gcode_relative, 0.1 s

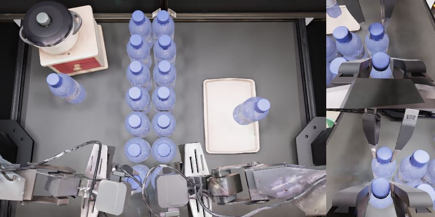R -59 1 153, -8 71 -70, 99 11 0, 28. L -58 66 146, -9 -67 -74, -99 14 0, 28. Camera 6 -6 688, 18 1 -98, -1 -100 -1

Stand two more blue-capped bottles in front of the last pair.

T1 G91 G1 X0.0 Y0.4 Z3.0 A0.4 B0.1 C0.1 S56.1
T2 G91 G1 X-0.7 Y-0.7 Z4.0 A-0.5 B0.1 C0.1 S56.2
